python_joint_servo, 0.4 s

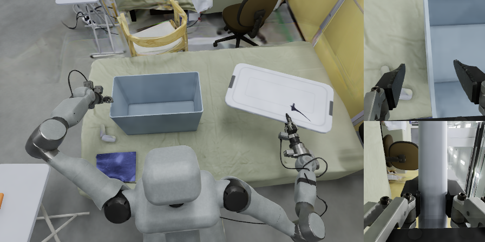R joints -112 35 68 81 -31 29 22, 431 -660 387, 100 -2 -1, 1 0 100, 22. L joints 113 50 -47 -77 -140 32 0, 648 384 373, 42 -9 -90, -3 -100 8, 58. Camera -127 -26 1530, 46 -3 -89, -9 -100 -2
right.servo_j([-1.959, 0.618, 1.189, 1.415, -0.546, 0.502, 0.387])
right.gripper.move(0.022)
left.servo_j([1.969, 0.869, -0.828, -1.349, -2.440, 0.556, 0.005])
left.gripper.move(0.058)

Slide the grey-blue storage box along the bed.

right.servo_j([-1.960, 0.618, 1.190, 1.417, -0.546, 0.502, 0.388])
right.gripper.move(0.000)
left.servo_j([2.044, 0.898, -0.843, -1.306, -2.452, 0.522, 0.017])
left.gripper.move(0.057)
